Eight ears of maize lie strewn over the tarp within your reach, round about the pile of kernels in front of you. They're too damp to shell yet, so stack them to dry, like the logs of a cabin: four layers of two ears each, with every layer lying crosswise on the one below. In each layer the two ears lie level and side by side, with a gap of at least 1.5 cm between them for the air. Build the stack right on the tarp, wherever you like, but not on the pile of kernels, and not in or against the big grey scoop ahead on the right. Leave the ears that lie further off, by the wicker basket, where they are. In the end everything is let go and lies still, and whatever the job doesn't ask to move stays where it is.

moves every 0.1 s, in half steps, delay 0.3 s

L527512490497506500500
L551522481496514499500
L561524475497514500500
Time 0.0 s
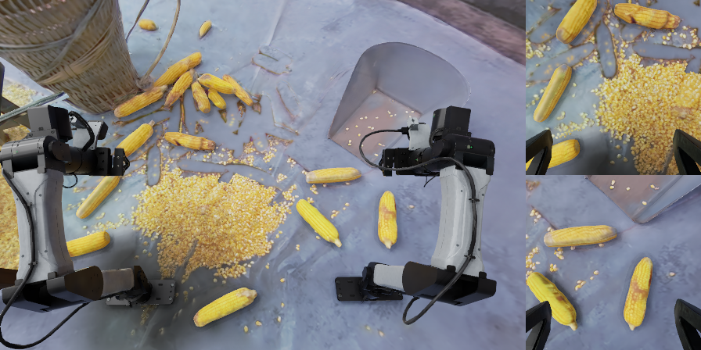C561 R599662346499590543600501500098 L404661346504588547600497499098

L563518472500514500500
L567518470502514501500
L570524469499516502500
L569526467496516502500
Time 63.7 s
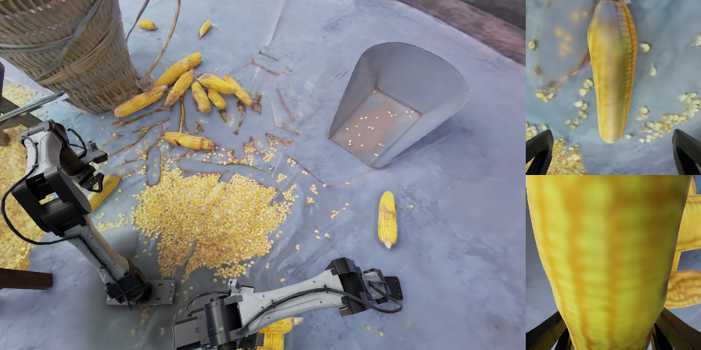C561 R492700245508598484599490488057 L359714357497599491589499455097

hold
R503516500 L500530500
R504532498 L500560500
R510544497498498499490 L505584494
R516528499 L511596481492498494500
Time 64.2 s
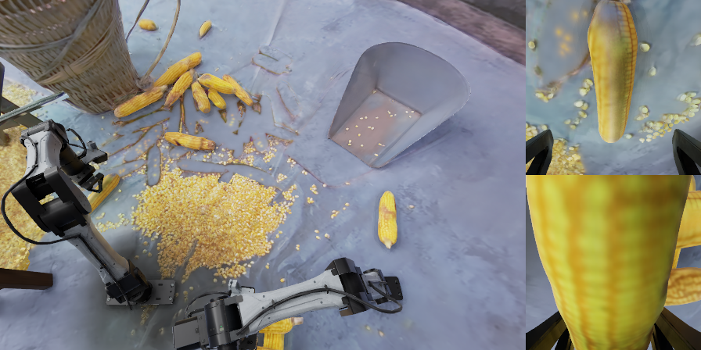C561 R492700245508598484599490488057 L358714358496600491589499455097

R514508501 L510600483492498494500
R513502502 L510584483494498495500
R513502502 L513554482494498495500
R513502502 L512528484495500496500
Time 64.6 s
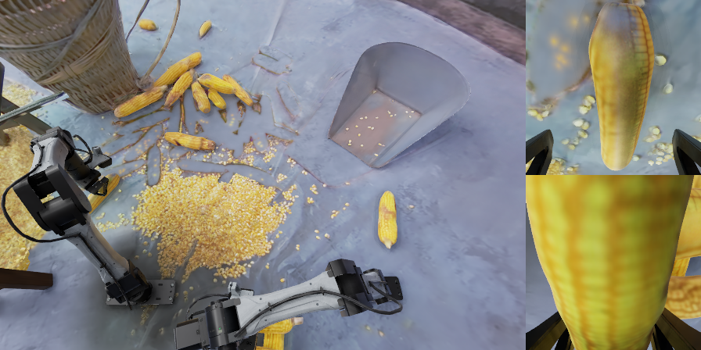C561 R492706244508598483599490488057 L358725359495600493589501455097

R513502502 L508514489
R513502502 L508512489
R509502502 L509512487
R509502502 L509512487
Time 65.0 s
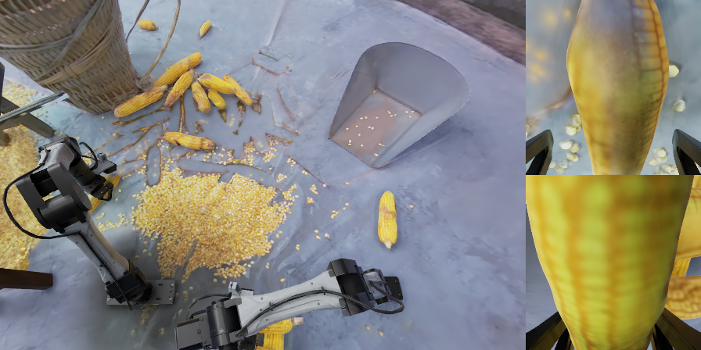C561 R492706244506598483599492488057 L358732358496600491589499455097

R507502500 L507508490
R506502502 L504502498
R504502501502500497516 L502498501500500500460
R504502501501500498516 L502496501500500500460
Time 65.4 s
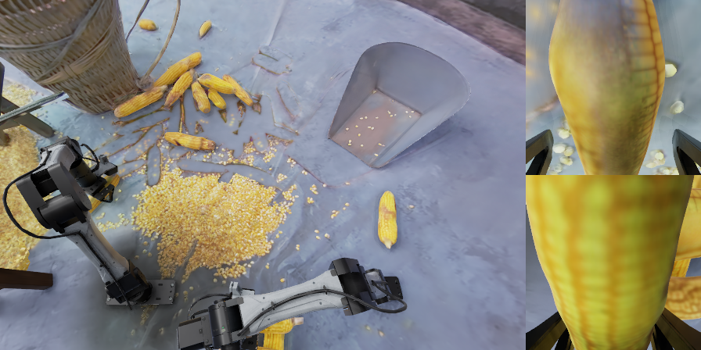C561 R492705244506598483599492488057 L359734357497599489589498455097

R502502501501500498514 L502496501500498500460
R492500501 L502498501500500500460
R492498501 L502498501501500498460
R492498501 L502498501501500498460
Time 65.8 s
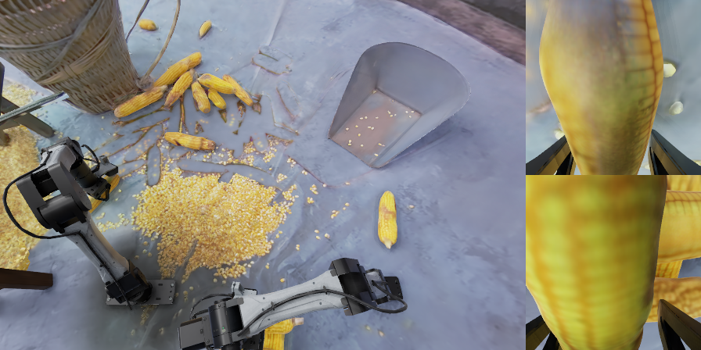C561 R494706244509598483599489489072 L359734356497599489589498455053

R492498501 L502498501501500498460
R490474500500500510500 L500472503
R489448502497500515500 L500446503
R488412509496500519500 L500402507
